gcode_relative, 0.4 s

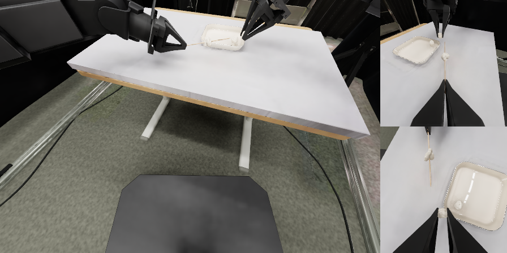R 648 -139 54, -5 51 -86, 100 9 0, 16. L 595 50 46, 16 -88 -44, -98 -18 1, 1. Base. Camera 219 24 226, 51 0 -86, 2 -100 1

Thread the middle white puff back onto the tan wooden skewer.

T1 G91 G1 X-14.7 Y8.1 Z-1.1 A-1.3 B0.0 C3.5 S13.9
T2 G91 G1 X0.0 Y0.0 Z0.0 A0.0 B0.0 C0.0 S0.0
